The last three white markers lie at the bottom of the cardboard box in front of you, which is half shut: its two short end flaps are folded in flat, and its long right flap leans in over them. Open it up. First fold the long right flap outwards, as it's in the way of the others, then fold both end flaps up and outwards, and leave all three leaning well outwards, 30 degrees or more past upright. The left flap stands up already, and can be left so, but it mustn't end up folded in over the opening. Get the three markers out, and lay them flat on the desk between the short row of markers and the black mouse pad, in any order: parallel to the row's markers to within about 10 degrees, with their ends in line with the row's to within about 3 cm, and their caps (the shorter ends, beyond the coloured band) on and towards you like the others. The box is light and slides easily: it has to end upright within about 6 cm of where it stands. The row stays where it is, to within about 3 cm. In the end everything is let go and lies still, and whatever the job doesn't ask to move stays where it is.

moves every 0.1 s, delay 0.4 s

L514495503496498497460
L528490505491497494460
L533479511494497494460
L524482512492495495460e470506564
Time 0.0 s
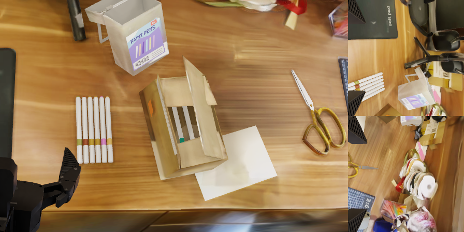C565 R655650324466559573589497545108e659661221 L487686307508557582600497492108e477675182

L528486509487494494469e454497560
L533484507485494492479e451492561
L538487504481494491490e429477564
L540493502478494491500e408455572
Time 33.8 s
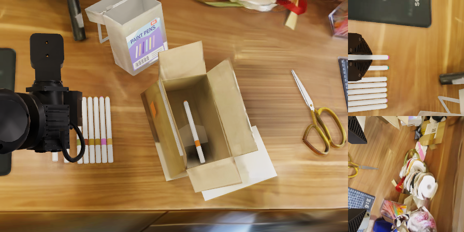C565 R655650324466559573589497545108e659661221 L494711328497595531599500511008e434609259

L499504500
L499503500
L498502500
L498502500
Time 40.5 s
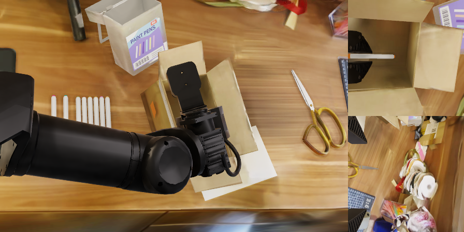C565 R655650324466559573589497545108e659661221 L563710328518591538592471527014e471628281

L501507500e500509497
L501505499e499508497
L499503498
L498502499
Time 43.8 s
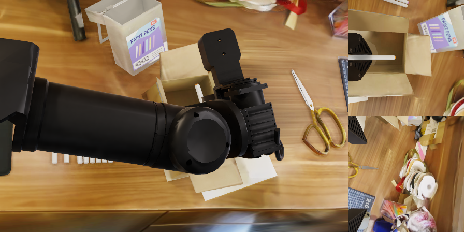C565 R655650324466559573589497545108e659661221 L560683325505594533595485528008e472615284

L502497501
L502498501
L502498501
L502498501
L502498501
L502498501
L501498501
L501498501
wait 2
L488481496500502501492
L475463492500503502492
L470466489501503501492
L472481483501503501492e471475489
L472490479500503502492e474475488
L469496485501503503492
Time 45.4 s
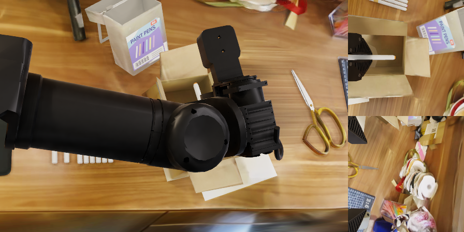C565 R655650324466559573589497545108e659661221 L555676323504595532596487526008e468611282

L467506487500502502492
L467510487500502502492
L469513494500503502492e475493483
L470518501499503502492e478493483
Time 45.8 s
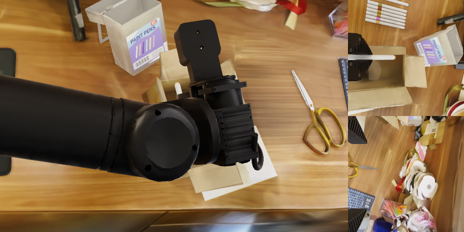C565 R655650324466559573589497545108e659661221 L544670317503594533597489523008e456604277

L467519505499502503492
L480512504
L481512504
L476516506501502501492
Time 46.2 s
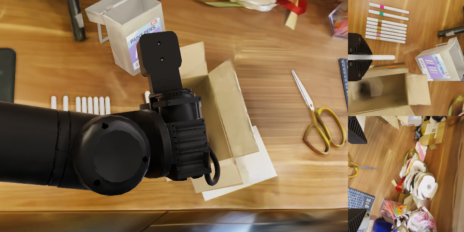C565 R655650324466559573589497545108e659661221 L531676314502595532598491519008e446603270

L468522507500501502492
L480514504
L480514504499501502492
L475517506e490501488
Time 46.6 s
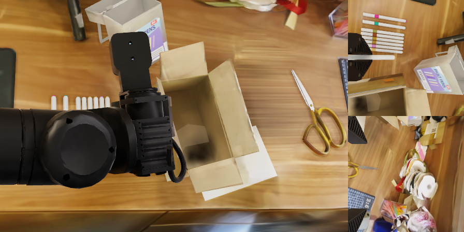C565 R655650324466559573589497545108e659661221 L522681316501594533598493517008e440603265

L467521507499501502492
L480512504
L480512505
L475516507500502501492
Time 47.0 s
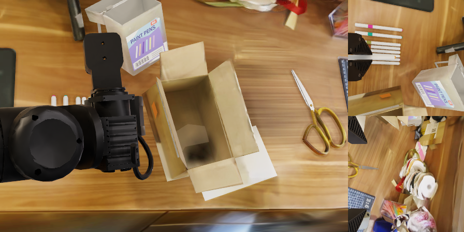C565 R655650324466559573589497545108e659661221 L512688318500595532599494515008e435605260

L467522507499501502492
L480514504
L481515503500500502492
L478518505500502502492
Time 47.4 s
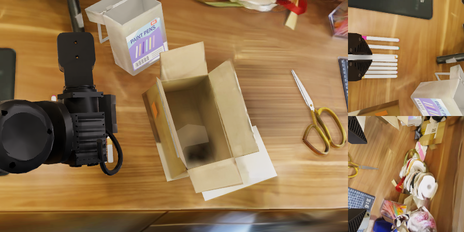C565 R655650324466559573589497545108e659661221 L503694321500595532599496513008e432605256

L473522504
L483513503e496509494
L490514500e498511497
L495515501500501501492
